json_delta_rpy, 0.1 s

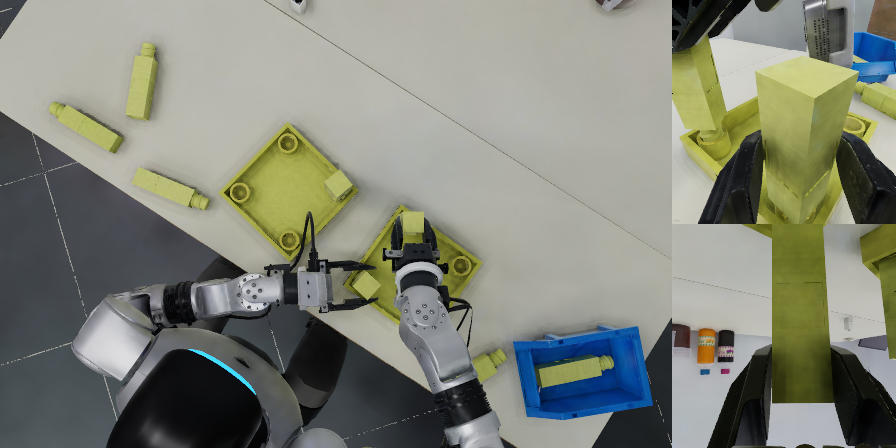R 329 -90 129, 64 42 -64, -54 84 1, 31. L 221 -90 82, 59 -80 -10, -80 -60 0, 42. Camera 228 -22 1043, 4 3 -100, 55 -83 0

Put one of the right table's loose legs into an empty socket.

{"right": {"position": {"x": 0.3, "y": -0.2, "z": -1.5}, "grip": 0.00}, "left": {"grip": 0.00}}
